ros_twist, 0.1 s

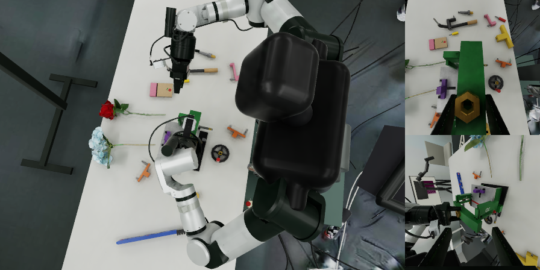R 369 -141 298, -4 79 -61, 5 -61 -79, 69. L 294 39 241, -1 -50 -86, -100 1 0, 46. Camera 198 234 1250, 5 -22 -97, -98 -22 0

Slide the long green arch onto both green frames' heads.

right_twist: {linear: {x: 0.000, y: 0.000, z: 0.000}, angular: {x: 0.00, y: 0.00, z: 0.00}}
right_gripper: {position: 0.071}
left_twist: {linear: {x: 0.007, y: 0.004, z: 0.000}, angular: {x: 0.00, y: 0.00, z: 0.00}}
left_gripper: {position: 0.000}
